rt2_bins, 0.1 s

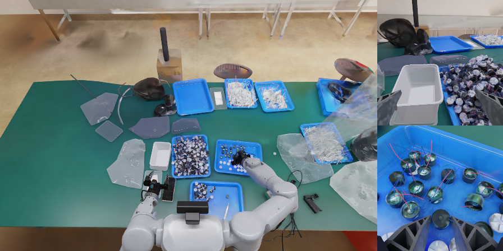R 544 -297 15, 65 28 -71, 40 -91 0, 21. L 350 189 187, 95 -16 -26, -16 -99 2, 83. Camera -105 2 1368, 56 2 -83, 1 -100 -1

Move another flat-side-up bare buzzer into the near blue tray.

0 128 128 128 128 128 128 218 128 128 128 128 128 128 0
